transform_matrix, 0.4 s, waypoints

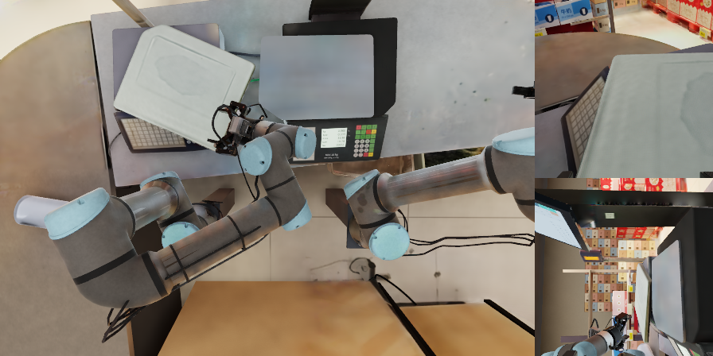R 435 -620 289, 13 99 -7, -1 -7 -100, 87. L 340 207 224, 18 80 -57, 95 -29 -10, 88. Camera 274 35 1255, -8 2 -100, 0 -100 -2
right matrix: 0.992 -0.009 0.129 0.435 -0.129 -0.073 0.989 -0.620 0.000 -0.997 -0.074 0.289; gripper: 0.087
left matrix: 0.247 0.952 0.180 0.340 0.529 -0.288 0.799 0.207 0.812 -0.103 -0.575 0.224; gripper: 0.088

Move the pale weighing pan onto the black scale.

right matrix: 0.992 -0.013 0.126 0.435 -0.126 -0.071 0.989 -0.621 -0.004 -0.997 -0.072 0.290
left matrix: 0.627 0.580 0.520 0.320 -0.237 -0.494 0.837 0.143 0.742 -0.648 -0.172 0.217
